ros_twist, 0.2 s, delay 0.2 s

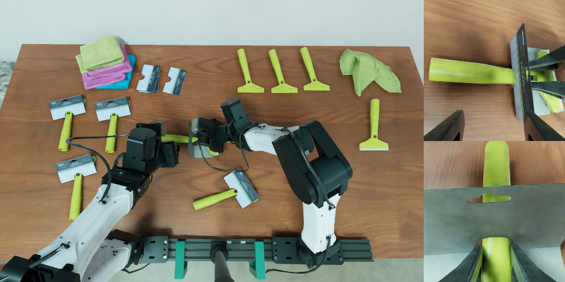R 347 76 20, 5 80 -60, 100 -6 0, 23. L 297 153 95, 61 -30 -74, -5 -94 34, 45. Camera 64 34 794, 34 -1 -94, 0 -100 1

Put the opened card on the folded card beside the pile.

right_twist: {linear: {x: 0.000, y: 0.000, z: 0.000}, angular: {x: 0.00, y: 0.00, z: 0.00}}
right_gripper: {position: 0.000}
left_twist: {linear: {x: 0.006, y: -0.061, z: -0.034}, angular: {x: -0.02, y: 0.00, z: 0.04}}
left_gripper: {position: 0.044}
